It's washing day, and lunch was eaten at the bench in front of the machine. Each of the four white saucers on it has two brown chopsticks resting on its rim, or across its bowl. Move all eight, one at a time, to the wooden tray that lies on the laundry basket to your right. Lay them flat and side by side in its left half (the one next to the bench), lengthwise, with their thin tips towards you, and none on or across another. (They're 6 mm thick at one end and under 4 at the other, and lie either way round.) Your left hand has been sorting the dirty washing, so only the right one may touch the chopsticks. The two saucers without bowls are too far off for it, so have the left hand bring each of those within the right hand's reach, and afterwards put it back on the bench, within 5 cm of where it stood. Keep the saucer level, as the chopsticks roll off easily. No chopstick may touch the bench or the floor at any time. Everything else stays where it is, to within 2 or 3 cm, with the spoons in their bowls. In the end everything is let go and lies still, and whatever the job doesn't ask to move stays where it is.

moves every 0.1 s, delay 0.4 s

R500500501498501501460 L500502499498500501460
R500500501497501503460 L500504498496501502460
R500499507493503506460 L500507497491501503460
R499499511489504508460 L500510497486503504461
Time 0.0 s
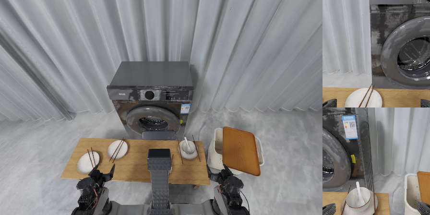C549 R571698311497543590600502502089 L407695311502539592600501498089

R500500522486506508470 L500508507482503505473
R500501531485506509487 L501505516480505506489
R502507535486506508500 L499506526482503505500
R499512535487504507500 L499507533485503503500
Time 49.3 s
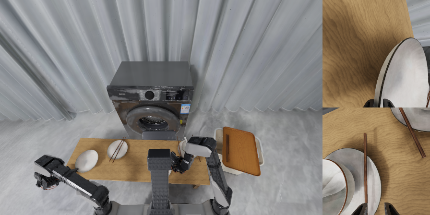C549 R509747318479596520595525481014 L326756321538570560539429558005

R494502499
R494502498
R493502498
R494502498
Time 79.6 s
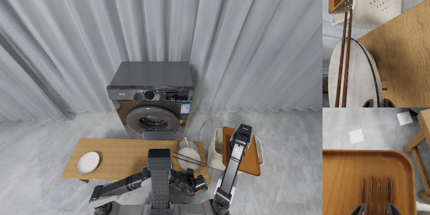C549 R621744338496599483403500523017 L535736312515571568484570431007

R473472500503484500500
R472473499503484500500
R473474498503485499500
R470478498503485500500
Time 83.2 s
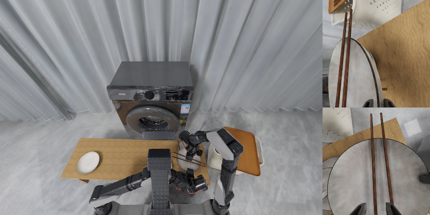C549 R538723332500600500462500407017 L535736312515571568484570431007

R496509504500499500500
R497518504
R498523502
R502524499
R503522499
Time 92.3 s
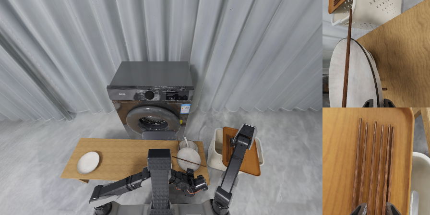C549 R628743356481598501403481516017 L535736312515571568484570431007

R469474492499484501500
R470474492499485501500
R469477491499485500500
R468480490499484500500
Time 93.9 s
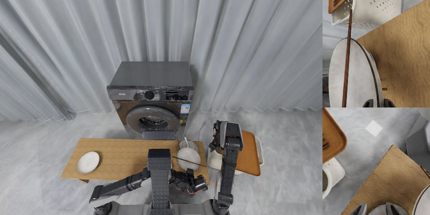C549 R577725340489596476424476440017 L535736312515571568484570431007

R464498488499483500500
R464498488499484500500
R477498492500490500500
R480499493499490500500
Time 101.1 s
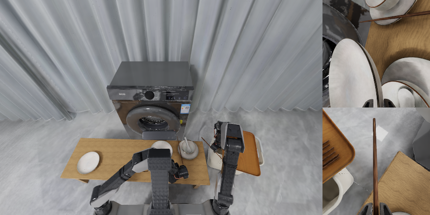C549 R589723340497598478415486450003 L492736329477571567526570434007

R534516507500516497497 L462501512499489503494
R533519507500515497497 L462501512499488502494
R532521507501514498497 L462501512499488502494
R533521507500515498497 L461501512498488502494
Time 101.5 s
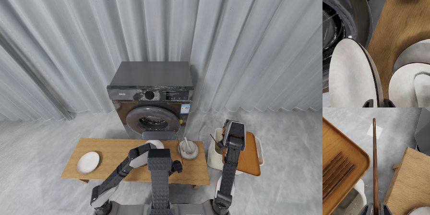C549 R602725343495598480406489468003 L479736334467571562537570439007

R533521506500515498497 L461501512498488502494
R533521507500514498497 L464501511499489502494
R532521506499515498497 L467501510499490502494
R532522506499515498497 L473502507499491502494
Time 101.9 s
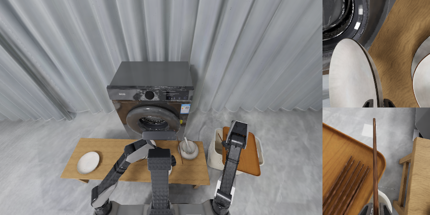C549 R614731346495598482401493487003 L466736339457571555546570446007

R532522505499514498497 L477502506499493501494
R531522504499514498497 L484502502498496502494
R527520503499513499497 L488501500498497502494
R519516501499509500497 L492502499
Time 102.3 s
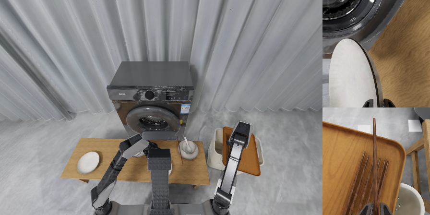C549 R626738350496598483400497507003 L455736344449571549554570454007

R515515501499507500497 L494502499
R512514501500506499497 L495501499
R511513500500506499497 L496501498
R508510500500505500497 L496502498
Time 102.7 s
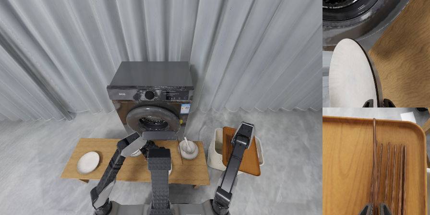C549 R635744351495598483403499524003 L451736345447571546555570455007

R506509500 L496502498
R504509499 L497502498
R504510498 L497502498
R504509499 L498502498
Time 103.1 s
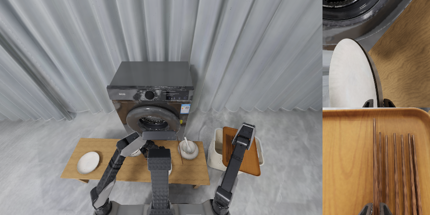C549 R638748352495599484405500531003 L451736346447571546556570456007

R503508499 L499501499
R502507500
R502505500500501500514
R501504499500501500507
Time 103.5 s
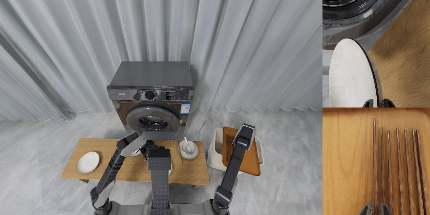C549 R639751352494598483405500531003 L450736345446571545555570455007

R501503499
R502502499
R501501499
hold
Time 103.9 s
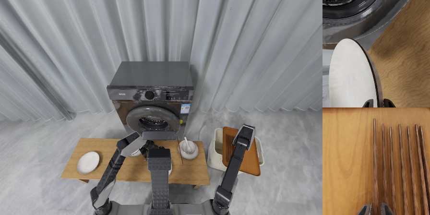C549 R640752352495598483405500532012 L450736345446571545555570455007

hold
hold
hold
hold
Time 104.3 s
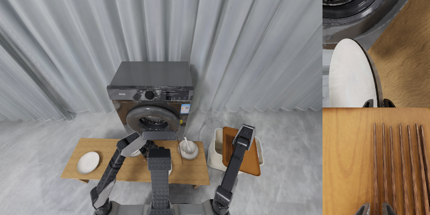C549 R640752352495598483405500532010 L450736345446571545555570455007

hold
R500499500 L497500500
R500497500 L495500501500498500494
R498493500500499500508 L490500504501496500494
R496491500500499500508 L486499507501495500494
R493490499500493499505 L480501509501492499494
R490490500500488499500 L476502510501490499494
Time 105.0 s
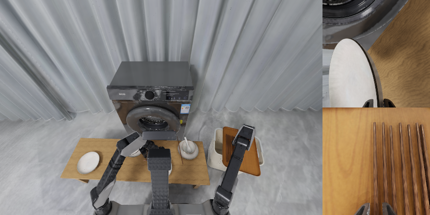C549 R640752352495598483405500532010 L449737345445571544555570455007

R487492501500483499500 L472505512501489499494
R486493502500480499500 L471508512501489499494
R486494501500479499500 L470512512501489500494
R486494502500479499500 L470514512501489500494
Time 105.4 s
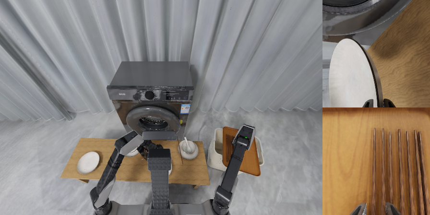C549 R637750351495598482403500525017 L442737348441571539559571460007

R486493502500479499500 L471517511500490500494
R486494502500479499500 L471519510500490500494
R486494501500479499500 L472520510500490500494
R486494501500479499500 L472520510500490501494
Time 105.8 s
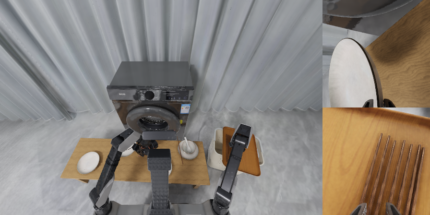C549 R633749351501598481400500496017 L431742353437571530565570470007

R486494501500480499500 L474519510500490501494
R486494501501480499500 L476518511501491500494
R486494501501479499500 L481514509501493500494
R486493501500479498500 L484511507501494500494
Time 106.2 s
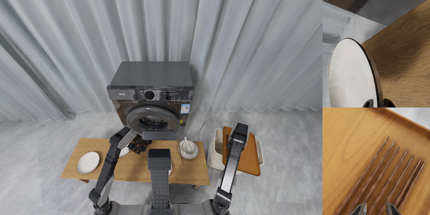C549 R628749351507598482406501466017 L420749356433571521568570478007

R486493502500479498500 L490507506501496500494
R486494502501479499500 L493505505
R486494501501479499500 L498502503
R486494500501480499500 L500500502
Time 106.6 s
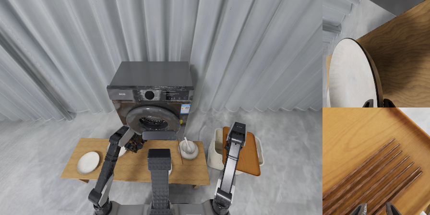C549 R623748350513598484420502440017 L412755359431571514570570486007

R486494501501480499500
R487494501501479499500
R486494501501479499500
R486494500501480499500
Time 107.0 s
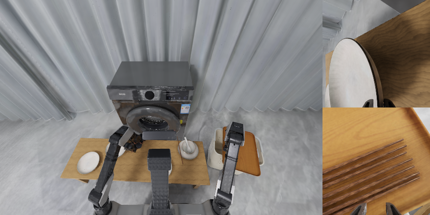C549 R618747350518598490441502419017 L410757360430571513570571487007

R486495500501479499500
R487495501501479499500
R486494501501480499500
R486494501501480499500
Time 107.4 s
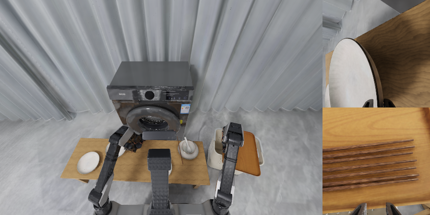C549 R613746350521598496467503406017 L410757360430571513570571487007

R486494500501479499500
R487495500502479499500
R486495501502480499500
R486495500501480499500
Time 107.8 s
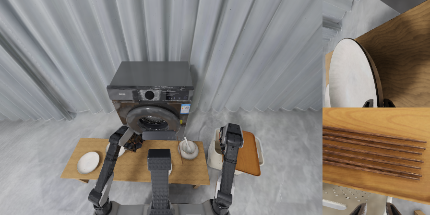C549 R608745350521598502496503400017 L410757360431571513570571487007

R485495501501479499500
R486496501502479500500
R485497501502480500500
R486497499501480500500
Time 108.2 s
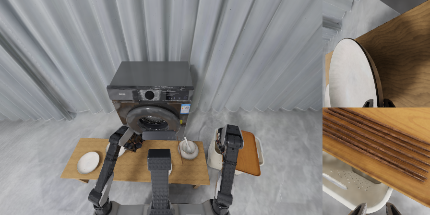C549 R603744350521597509526504403017 L410757360431571513570571487007

R485497500501479500500
R486497500502480500500
R486498500502480500500
R486498500501480500500
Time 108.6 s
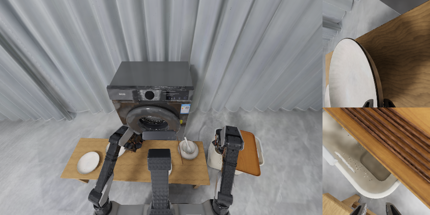C549 R598743350517597516553504416017 L410757360431571513570571487007

R486498500501480500500
R486497501502479500500
R485498500501479500500
R486498500501480500500
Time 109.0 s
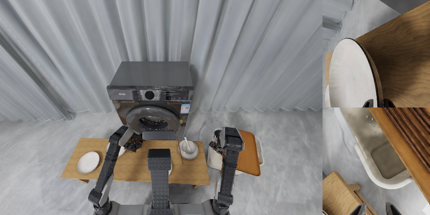C549 R593743350512597521575505435017 L410757360431571513570571487007

R486498500502480501500
R486498500502480501500
R486498500501480500500
R486498500501480500500
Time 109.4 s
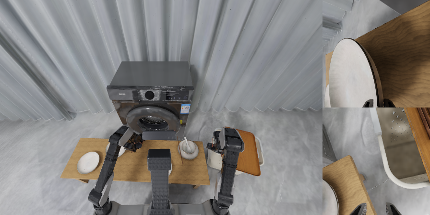C549 R588743349505597524591506460017 L410757360431571513570571487007

R485497500501479501500
R486498499501479501500
R486498499501480501500
R486498500501480500500
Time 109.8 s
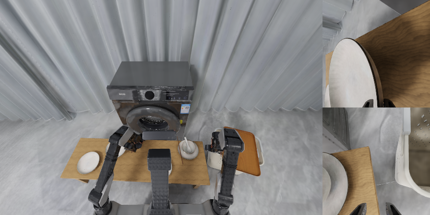C549 R582743349497596526599507488017 L410757360431571513570571487007

R486498500500480500500
R486498500500480501500
R486498501501480501500
R486499500501480501500
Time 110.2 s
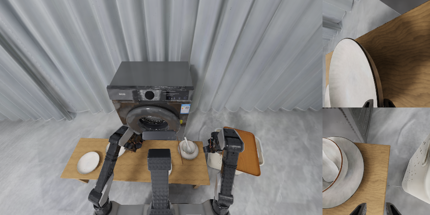C549 R577743348488596524598507518017 L410757360431571513570571487007

R486500500500480501500
R486500500500480501500
R486500500500479501500
R486500500500479501500
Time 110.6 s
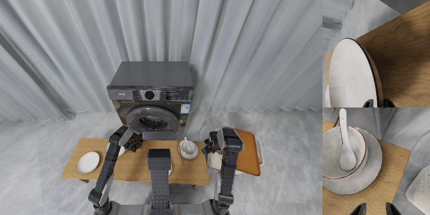C549 R572743348481596521588508546017 L410757360431571513570571487007

R486499500500480501500
R485499500499480501500
R485500500499480501500
R486500500500480501500
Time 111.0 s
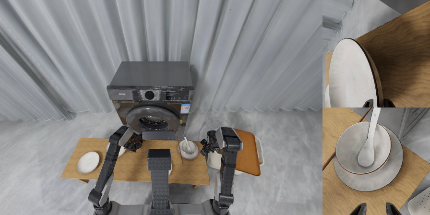C549 R566743348474596514570509570017 L410757360431571513570571487007

R486500499500479501500
R486500500500479501500
R491500501500488500500
R492500500499490500500
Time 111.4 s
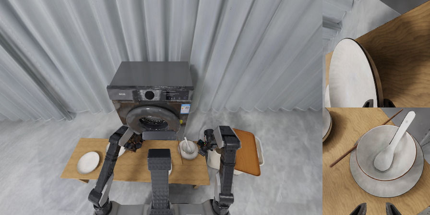C549 R561743347471595505547510588017 L410757360431571513570571487007

R491499499499487500500
R491500501500487500500
R491500500500488500500
R492500500499488500500
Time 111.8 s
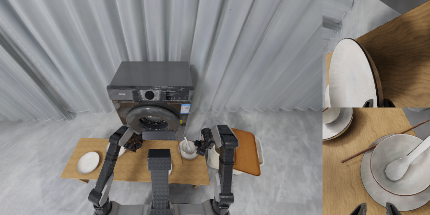C549 R557743346469595499527510596017 L410757360431571513570571487007

R491499500499487501500
R494500501500490500500
R497500500500496500500
hold
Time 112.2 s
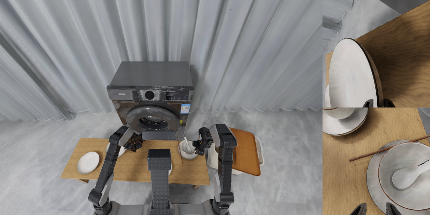C549 R554743346469595493510511599017 L410757360431571513570571487007

hold
hold
R494499500500491500500
R489499499500482500500
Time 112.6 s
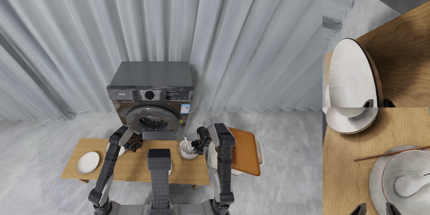C549 R553743346469595490502511599017 L410757360431571513570571487007

R486500500499479500500
R486501499499480500500
R486501499499480501500
R486501499499479501500
R487501500499480500500
R486501499499480500500
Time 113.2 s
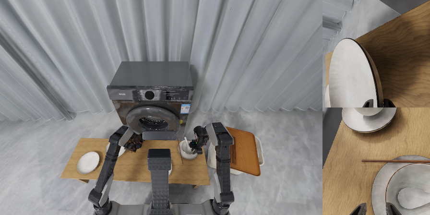C549 R548742346473595482475511596017 L410757360431571513570571487007

R486501499499479500500
R486502499499479500500
R487504499499480500500
R487505499499480500500
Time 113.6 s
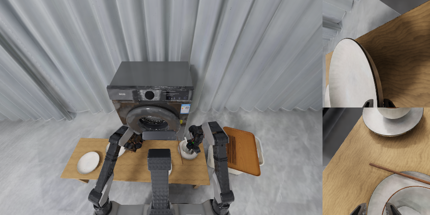C549 R544742345479594474448512585017 L410757360431571513570571487007

R487506499499479500500
R488507499499479500500
R488507498499480500500
R488507498499480500500
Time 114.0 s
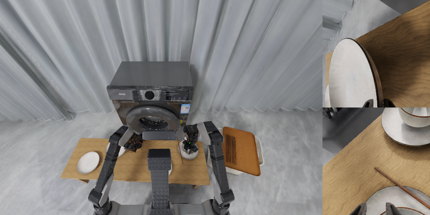C549 R539743345488594468426513566017 L410757360431571513570571487007

R487507499499479500500
R487507499499479500500
R492505499499488500500
R493504498499490499500
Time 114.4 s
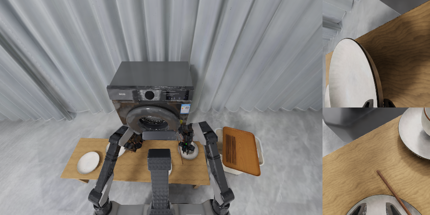C549 R535746344498594465410513541017 L410757360431571513570571487007

R494504499500487499500
R491504499500487500500
R492504499499487500500
R493504500499486500500
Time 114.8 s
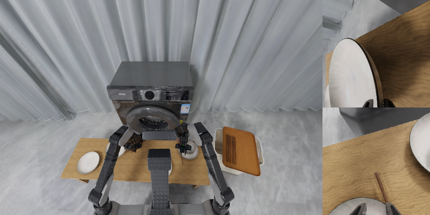C549 R532748344506593464403514520017 L410757360431571513570571487007

R494504500499488500500
R495503499500491499500
R496502500500493499500
R497501499500495500500
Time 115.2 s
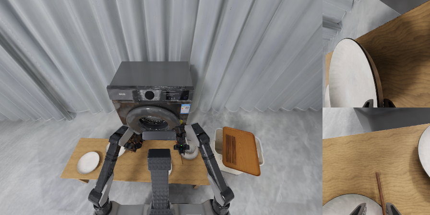C549 R529749344513593466401514501017 L410757360431571513570571487007

hold
hold
hold
R500505498
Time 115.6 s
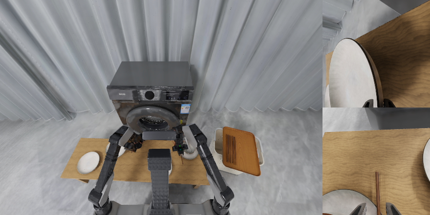C549 R528750344517593467401514491017 L410756360431571513570571487007

R500511496
R503519492 L500506500
R505525490 L500512500
R506526489 L499518499
R507524491 L498521498
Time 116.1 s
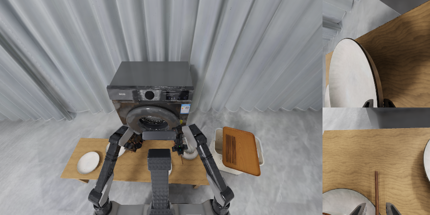C549 R527752343516593467401514491017 L410756360431571513570571487007

R506517493 L498518498
R505512495 L498515498
R503506498 L499511499
R503503500 L499508499
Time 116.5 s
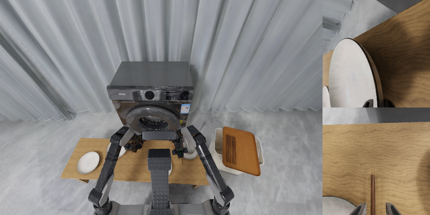C549 R528761340516593468401514490017 L411761361431571514570571488007

R502502501500500500482 L499505499499499500514
R502501500500500500482 L499504499499499500510
R502501500500500500494 L499504499499499499507
R502501500 L499505497
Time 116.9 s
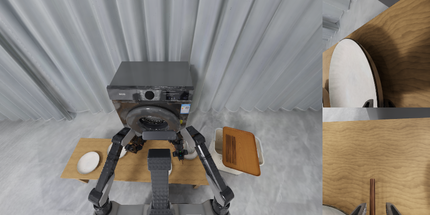C549 R529763339517593467402514490017 L410765361430571514569571488007

L499505496
L500505496
R501498501 L502501497
R500496502 L504498498
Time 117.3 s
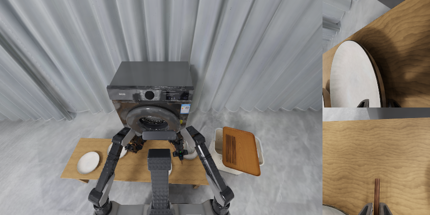C549 R529764339517593467402514489003 L410765361430570514569571488017

R498487506 L512489497
R496478508 L519481497
R491465514 L524471498
R489457517 L524465500
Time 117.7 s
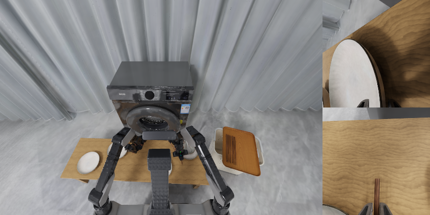C549 R529764339517593467402514489003 L410765361430570512569571488017

R488459517 L518463501501501499523
R489465514 L513464501501501499523
R492480508 L507477501501501499513
R493491505 L504491502
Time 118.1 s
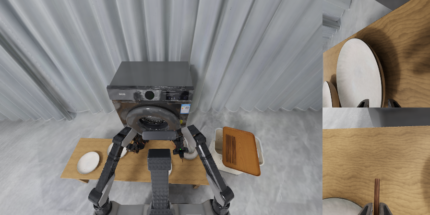C549 R529753342518592465402515489003 L417756358430570511569571488017

R494496502 L502499500
R494496502
R494496502
R496497502
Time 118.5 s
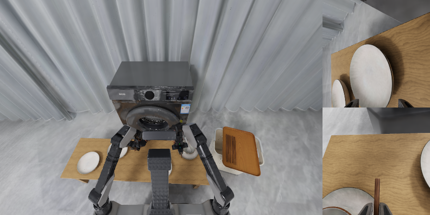C549 R528745345518592465402515490003 L420746359431571513570570488040

R497497501
R497498501
R498499501
hold
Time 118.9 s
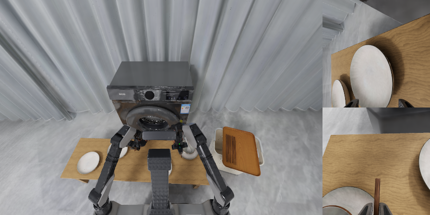C549 R527745345518592466402515490003 L420746359431571513570570488040

hold
hold
R503500500500503500497
R506500499500506500497
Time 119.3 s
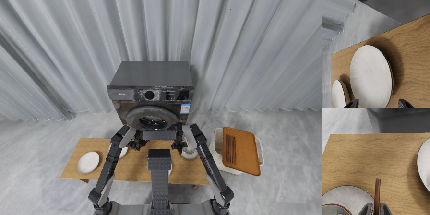C549 R526744345517593467402514490003 L420746359431571513570570488040

R514499499500513500497
R522499498499519499497
R531499497499522499497
R533499497499523499497
R535498497499523499497
R535498498499523499497
R535499498498524499497
